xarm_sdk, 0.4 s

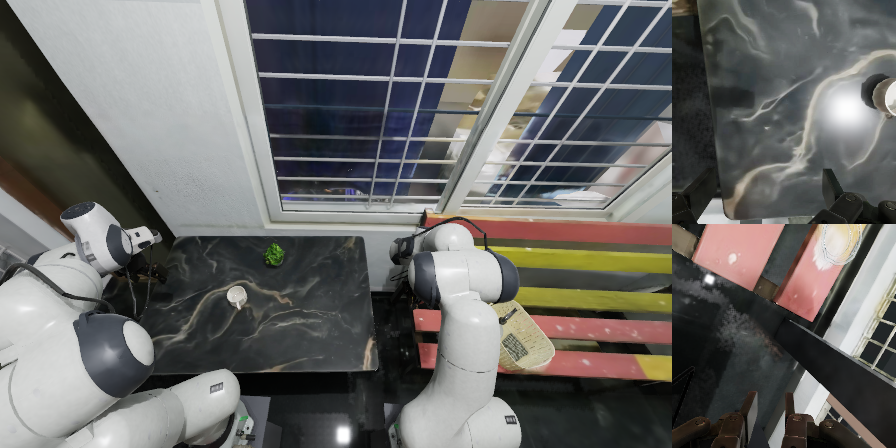R 438 -356 -22, -51 1 -86, -77 -46 45, 27. L 357 588 246, 0 -1 -100, 1 -100 1, 87. Camera -47 -20 1081, 64 0 -77, 4 -100 3
right.set_servo_cartesian([438.3, -355.8, -22.3, 152.3, 14.2, -66.6])
right.set_gripper_position(258)
left.set_servo_cartesian([356.6, 587.6, 245.7, 179.6, 0.0, 0.6])
left.set_gripper_position(846)

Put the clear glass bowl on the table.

right.set_servo_cartesian([418.7, -421.2, -52.4, 149.2, 9.8, -64.6])
right.set_gripper_position(256)
left.set_servo_cartesian([356.7, 587.6, 245.8, 179.6, 0.0, 0.6])
left.set_gripper_position(849)
